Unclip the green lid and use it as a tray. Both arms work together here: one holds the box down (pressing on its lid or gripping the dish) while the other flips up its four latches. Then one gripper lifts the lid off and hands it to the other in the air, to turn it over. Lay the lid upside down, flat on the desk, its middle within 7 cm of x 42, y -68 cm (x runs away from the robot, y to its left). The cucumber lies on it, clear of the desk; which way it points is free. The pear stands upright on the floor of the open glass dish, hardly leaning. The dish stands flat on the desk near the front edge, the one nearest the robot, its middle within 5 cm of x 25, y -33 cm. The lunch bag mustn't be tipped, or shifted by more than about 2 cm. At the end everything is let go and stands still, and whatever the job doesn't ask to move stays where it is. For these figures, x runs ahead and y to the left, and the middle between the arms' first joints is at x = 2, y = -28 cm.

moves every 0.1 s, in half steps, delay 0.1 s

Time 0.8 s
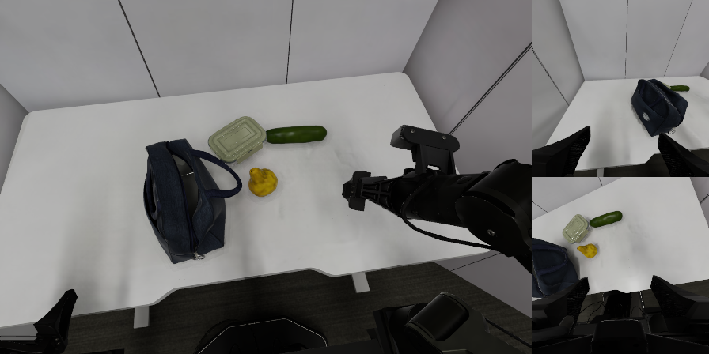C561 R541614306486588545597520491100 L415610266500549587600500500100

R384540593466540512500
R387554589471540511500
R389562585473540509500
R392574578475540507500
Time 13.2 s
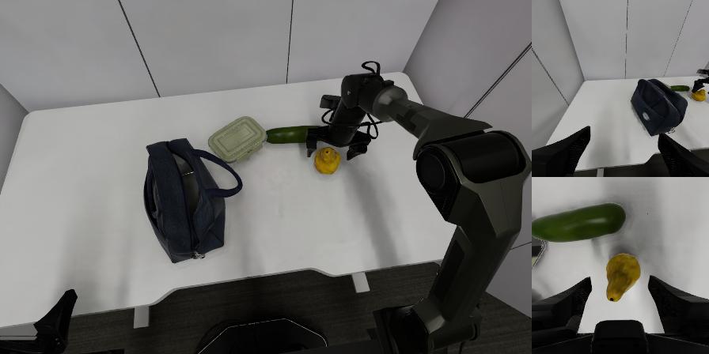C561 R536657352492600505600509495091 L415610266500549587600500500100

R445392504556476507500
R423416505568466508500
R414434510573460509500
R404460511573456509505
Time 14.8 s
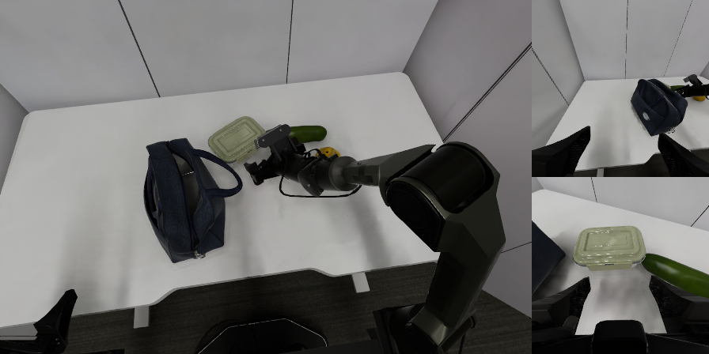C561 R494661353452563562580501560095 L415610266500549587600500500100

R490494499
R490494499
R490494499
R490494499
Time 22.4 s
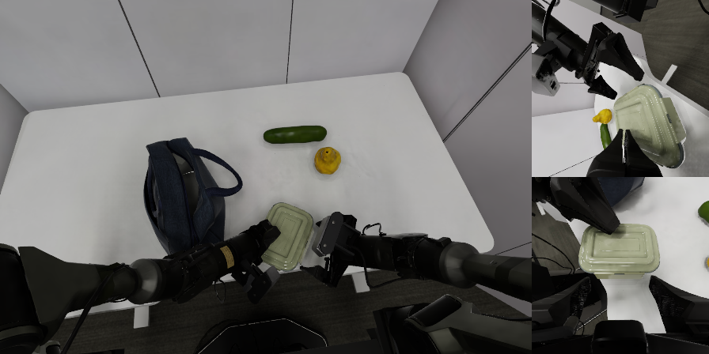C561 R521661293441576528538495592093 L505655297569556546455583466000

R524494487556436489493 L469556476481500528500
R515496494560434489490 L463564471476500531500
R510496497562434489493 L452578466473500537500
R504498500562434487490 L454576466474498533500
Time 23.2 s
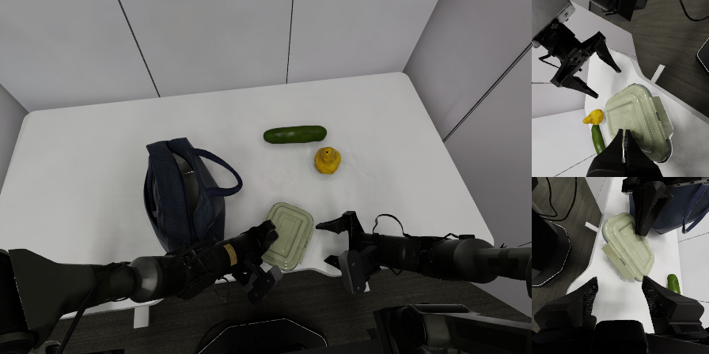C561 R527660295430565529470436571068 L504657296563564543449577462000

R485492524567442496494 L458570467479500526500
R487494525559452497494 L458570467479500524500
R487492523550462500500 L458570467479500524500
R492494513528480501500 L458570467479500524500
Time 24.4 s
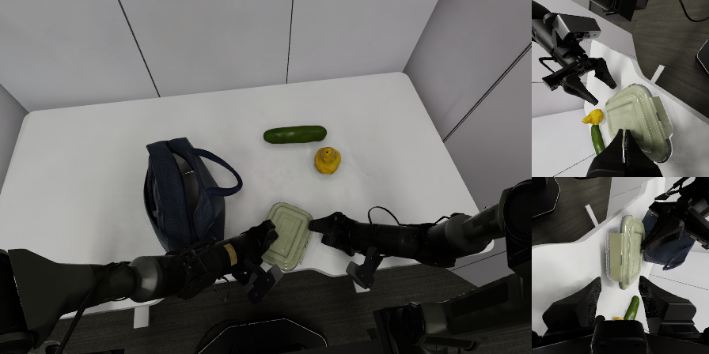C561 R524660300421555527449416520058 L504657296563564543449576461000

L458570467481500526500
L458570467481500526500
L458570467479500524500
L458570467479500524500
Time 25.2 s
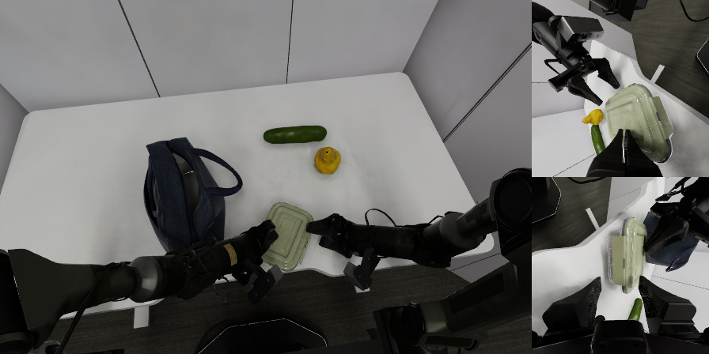C561 R523662299420555524449417521058 L504657296563564543449576461000

R469502521 L458570467479500524500
R471496521 L458570467481502526500
R480494516 L458570467481502524500
R489496511 L458570467481500524500
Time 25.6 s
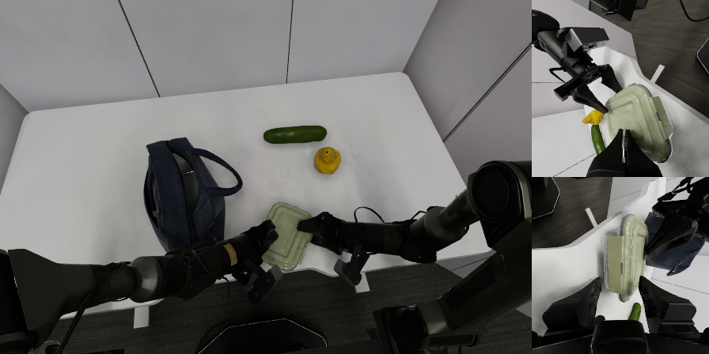C561 R518663301420555523449416519058 L504657296563564543449576461000

R495498507 L460570465479500524500
R497498508 L460570467481502524500
R489486509500498500491 L458570467481500526500
R482474512500498500491 L458570467479500526500
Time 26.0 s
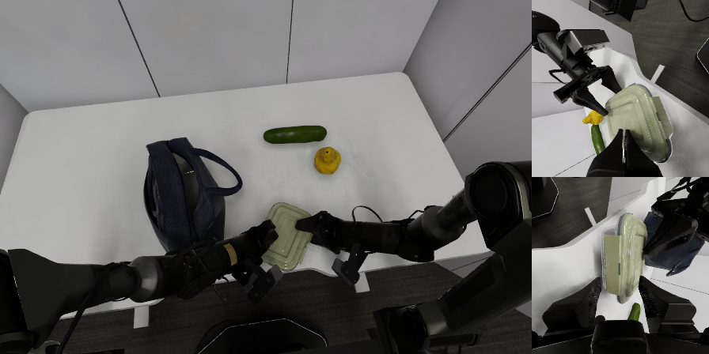C561 R518663301420555523449416520056 L504657296563564543449576461000

R485478510 L458570467481502526500
R489482509 L458570467481500524500
R493480505506496503500 L458570467481500524500
R500480502508496503500 L458570467481502524500
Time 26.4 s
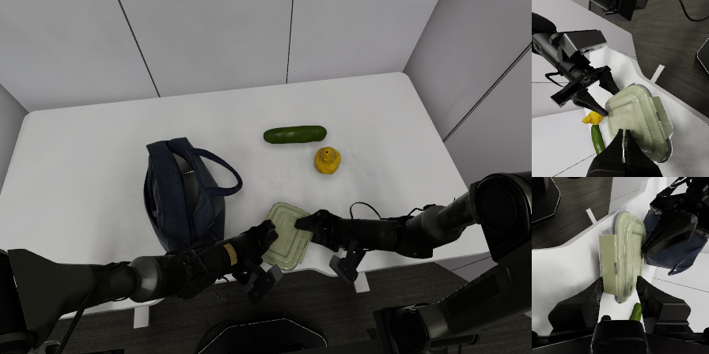C561 R517663302421557523447418523051 L504657296563564543449576461000

R504478500508496503500 L457570469481500524500
R508478497507496505500 L458570467481500524500
R510470497505498505500 L458570467481500524500
R511464495503498504500 L458570467481502524500
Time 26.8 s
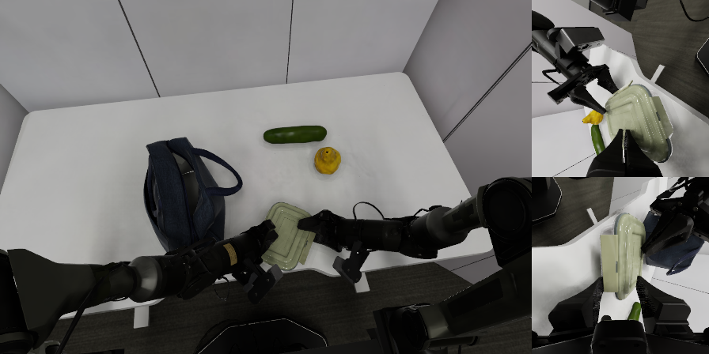C561 R519661301421557523447418521050 L504657296563564543449576461000

R513460491 L458570467481502526500
R518462488 L458570467481500524500
R532474486500500502500 L460570467481500524500
R544484483496504502500 L460570467481502524500
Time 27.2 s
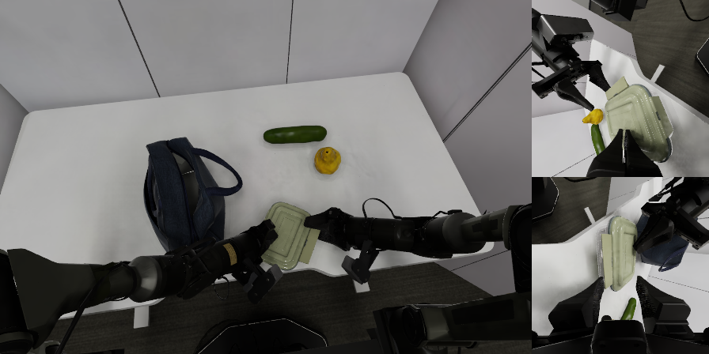C561 R522656301420555525449417520050 L504657296563565543449576461000

R526510519494502501505 L458570467481502524500
R503530559494498501505 L458570467481500524500
R477538590502494498506 L460570467481500524500
R462536600512490497500 L460570467481502526500
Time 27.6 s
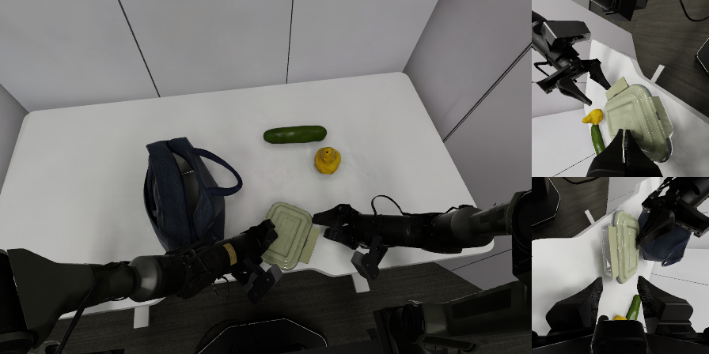C561 R525658304419555523450417525055 L504657296563564543449576461000

R453530569510492497500 L458570467481500524500
R453526539506496497500 L458570467481500524500
R458514515 L458570467481500526500
R465506510 L458570467481502526500
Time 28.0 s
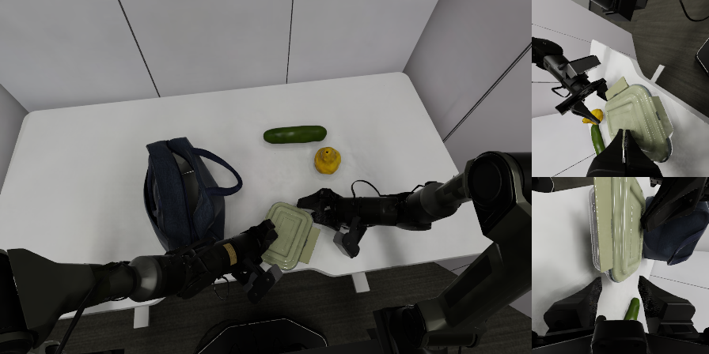C561 R518663314418554521450416520057 L504657296563565543449576461000

R479500510 L458570467481500524500
R491500509 L458570467481500524500
R493500505 L460570467481502524500
R496500503 L458570467481502524500
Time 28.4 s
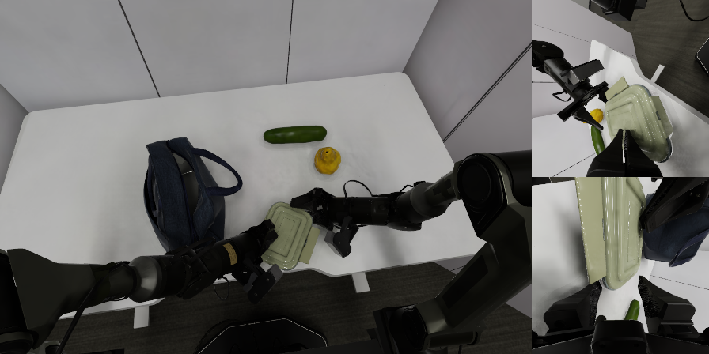C561 R515664314419554522449416520057 L504657296563565543449576461000

R496498503 L458570467481500524500
R496498503 L460570467481500524500
R496498503 L460570467481500524500
R496498503 L458570467481500524500
R496498503 L458570467481500524500
R496498503 L460570467481500524500
R496498503 L460570467481500524500
R496498503 L458570467481500524500
R496500503 L458570467481500524500
R496498503 L458570467481500524500
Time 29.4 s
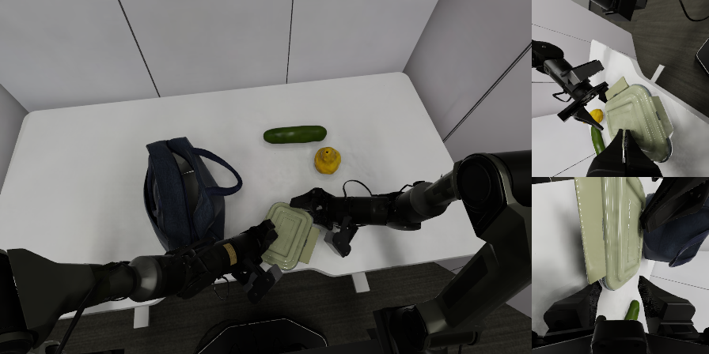C561 R515664314419555522449416520057 L504657296563565543449576461000

R498498504 L460570467481500524500
R498498504 L460570467481500524500
R498496504 L458570467481500524500
R498496504 L458570467481502524500
R498496504 L460570467481502524500
R498496504 L460570467481500524500
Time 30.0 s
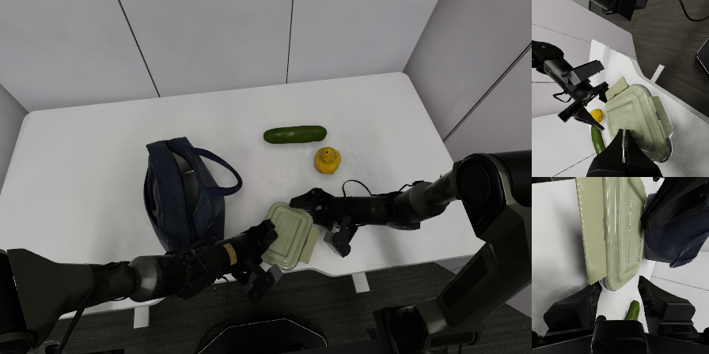C561 R515664314420555522448417520057 L504657296563565543449576461000

R498496504 L460570467481500524500
R498496504 L460570467481500524500
L458570467481500524500
L458570467481500524500
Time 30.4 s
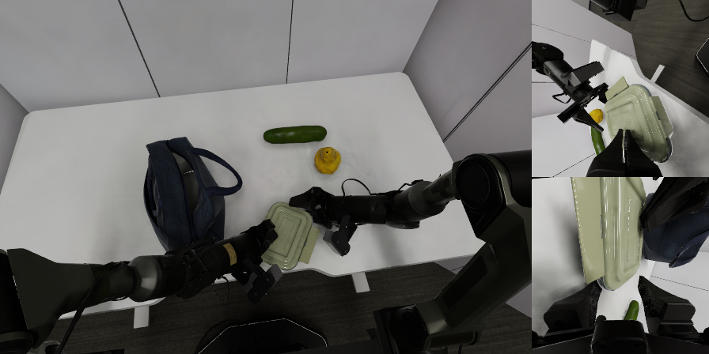C561 R515664315419555522448417519057 L504657296563565543449576461000

L460570467481500524500
R498500502502498500500 L460570467481500524500
R494500503502496500500 L460570467481500524500
R489498505502494500500 L458570467481500526500
R488500503500494500500 L460570467481500524500
R492504499 L460570467481500524500
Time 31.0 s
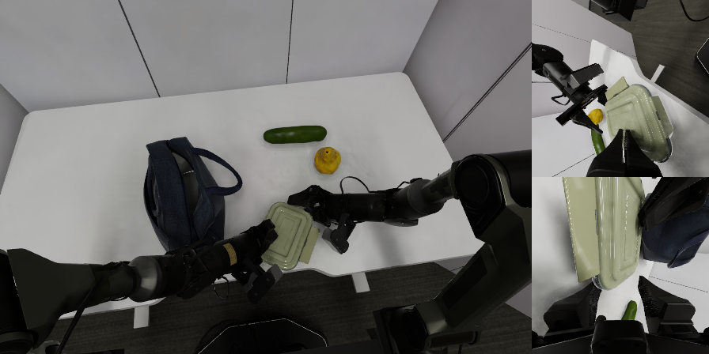C561 R514663316419554522448416517057 L504657296563565543449576461000

R496506498 L460570467481500524500
R492494499498498498492 L460570467481502524500
R486484500498498498492 L460570467481502524500
R488486501 L458570467481500524500
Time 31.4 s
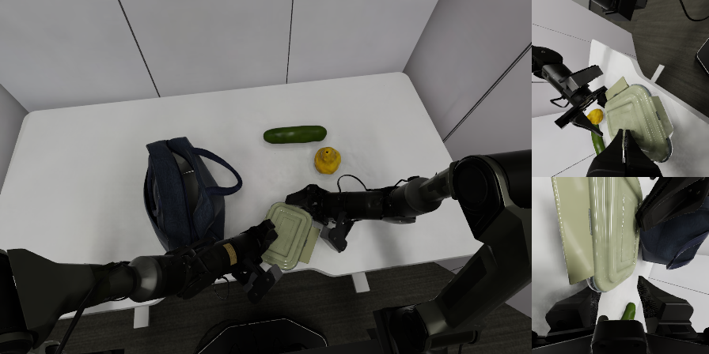C561 R513663316419555520447417517053 L504657296563565543449576461000

R488482501 L460570467481500524500
R491480507501498506500 L460570467481502524500
R493478511501498508500 L460570467481502524500
R496476516503498508500 L460570467481500524500
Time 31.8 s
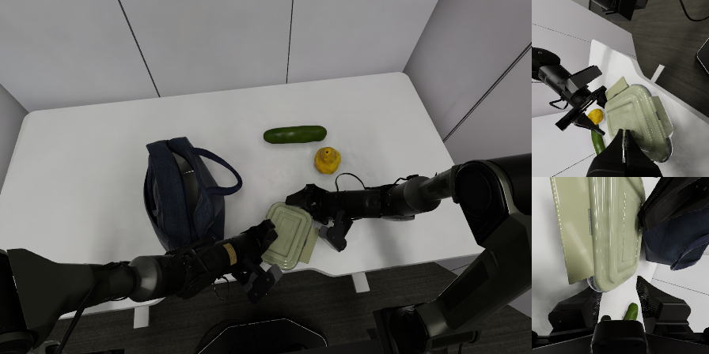C561 R513663316421558519444419518051 L504657296563565543449576461000

R502472520503498508500 L460570467481500524500
R504464521503500508500 L460570467481502526500
R504454521503500508500 L460570467481502526500
R512452514503500508500 L460572467481502526500
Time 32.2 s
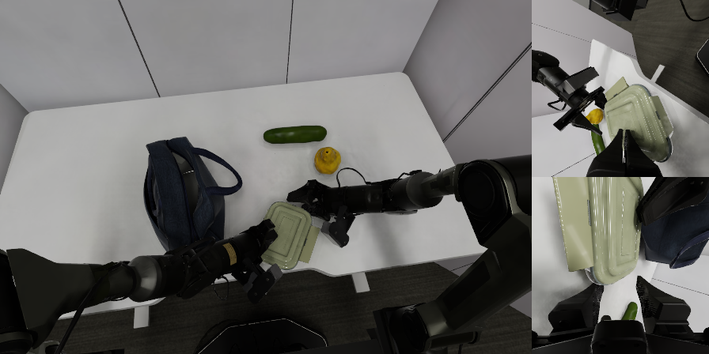C561 R514662318421559519444419518051 L504657296563565543449576461000

R523456507503498508500 L460572467481502524500
R538468499501500506500 L460570467481502524500
R551480496 L460570467481502524500
R537460496498518504500 L469554474488500517500
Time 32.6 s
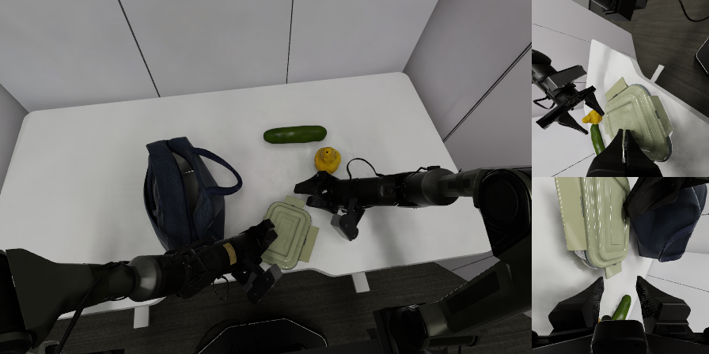C561 R518655320419556520447417516050 L504657296563565543449576461000

R521440492493532505500 L480538482493500507500
R496444483474546519491 L497510494503502494500
R483462478456554533491 L513480506513500479500
R471480472443556541488 L524456515520498470514
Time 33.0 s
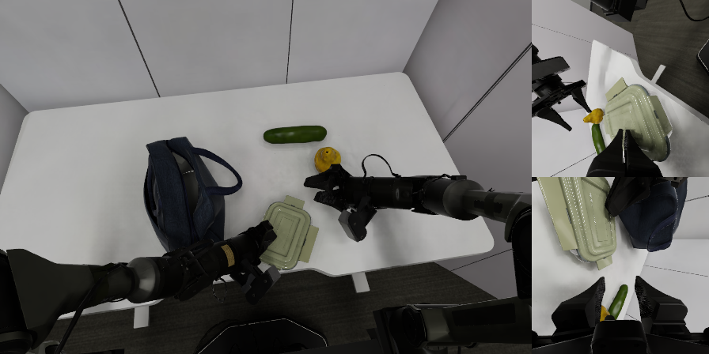C561 R520646319420552530455415529044 L503657296565563544450578462000

R467488472438554545492 L533428526527496461506
R465494472434550547488 L489428509517478474509
R467500470432548546491 L437446488503462490505
R465504470430546544487 L398490476489450509516
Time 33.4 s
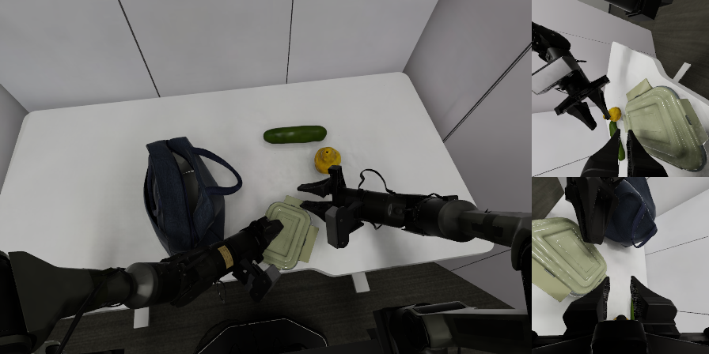C561 R514643314418545536488425565029 L505647298571547553464588469009

R464506467428544544491 L386528474480448518512
R464514467427542542487 L420566480480456516529
R464522467425542539491 L455584487485466510524
R464532467421540535492 L484574496494476503524
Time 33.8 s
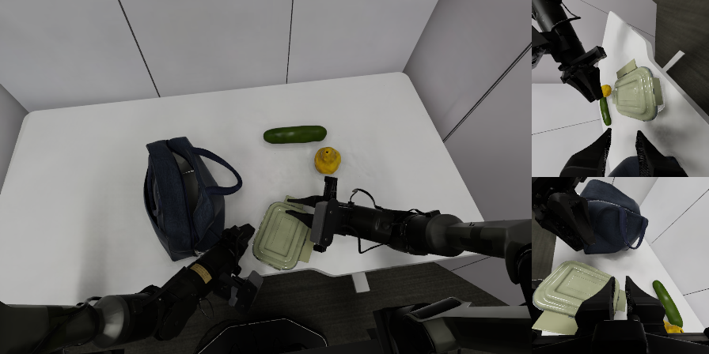C561 R507644309418541539520456588012 L490651294551556565468583454039

R466542468420540533500 L494560499498482500513
R487552472438532513494 L496534502500488498506
R507558477456522495500 L498516502500492498500
R524562481472512479500 L500504504
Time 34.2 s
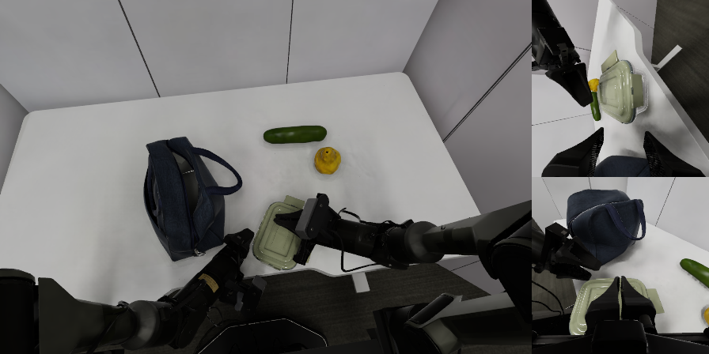C561 R502649304419544539541496591000 L489660294545558568470581450057

R535566480477506471500
R543566479480504467500
R545566475482502468500
R545564473482500466500
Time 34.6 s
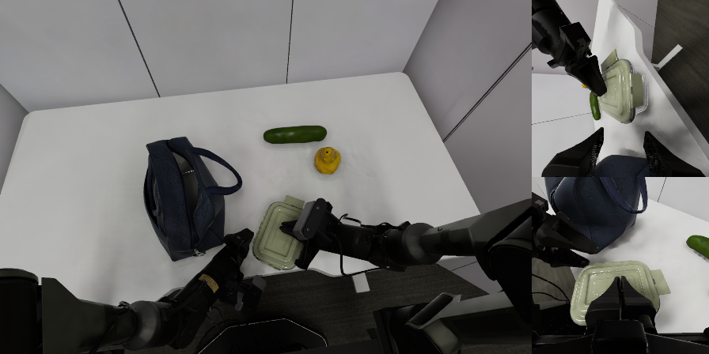C561 R505656303426557537545500589000 L489660294545558568470581450057

R554574470480498461500
R554572470480500461500
R552570470482500466500
R552568470482502468500
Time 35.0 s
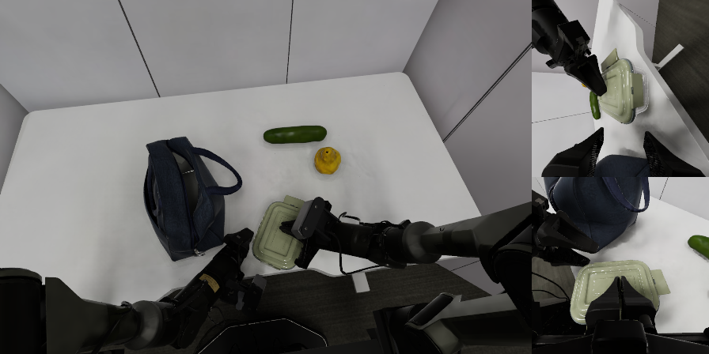C561 R505657303427559536544500590000 L489660294544558569471582450057

R552568470482502468500
R552568470482502468500
R552568470482502468500
R552568470482502468500
R552568470482502468500
R552568470482502468500 L509508509500498500500
R552568470482502468500 L518514520500496500500
R552568470482502468500 L523512527
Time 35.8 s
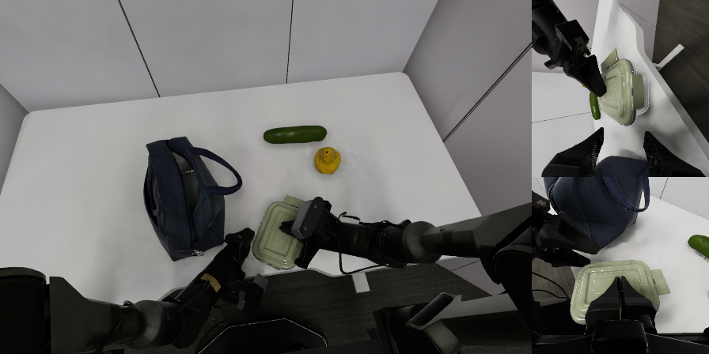C561 R505657303427559535543500590000 L490661295544558569471582450057

R552568470482502468500 L521508529
R552568470484502468500 L517502524
R552568470484502468500 L516502520
R550568470482502468500 L509504511
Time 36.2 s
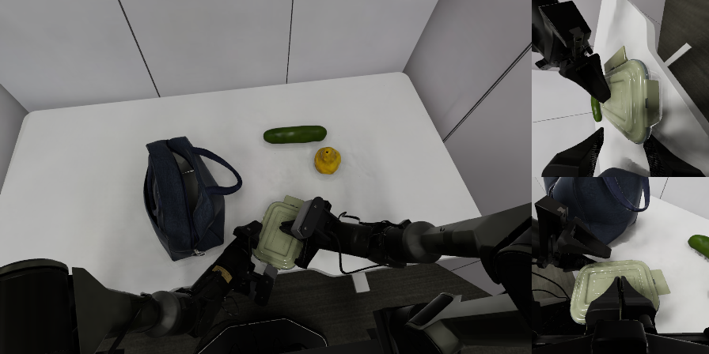C561 R505657303427559535543500590000 L495661299543556571474583450057

R552568470482502468500 L502506502
R552568470482502468500 L500506498
R552568470484502468500 L500504498
R552568470484502468500 L505494505498500502492
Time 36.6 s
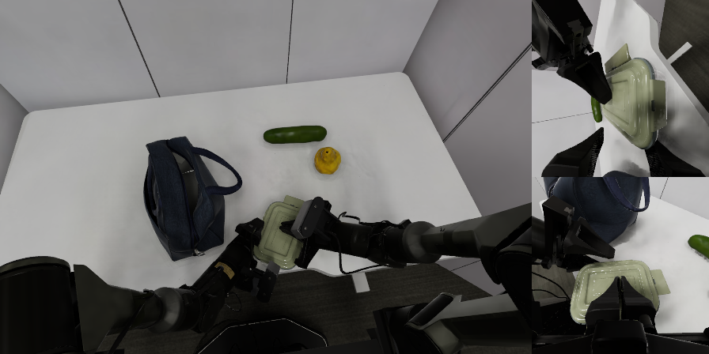C561 R505657303427559535543500590000 L495661300543556571474583450057

R552568470482502468500 L509482511498500502492
R552568470482502468500 L509482509
R552568470481502470500 L509478509
R552568470482502468500 L503476510
